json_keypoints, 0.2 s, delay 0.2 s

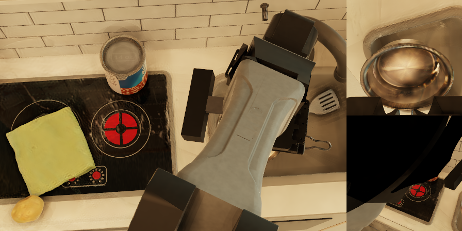R 355 -291 66, -5 -20 -98, 97 -25 0, 19. Camera 180 -101 811, 29 -2 -96, -7 -100 0
{"arm": {"points": [361.2, -267.3, 183.7, 336.4, -286.3, 66.2, 374.1, -296.2, 66.4]}}

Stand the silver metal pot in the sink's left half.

{"arm": {"points": [380.2, -290.2, 120.0, 368.5, -313.5, 2.4, 388.3, -316.5, 2.7]}}
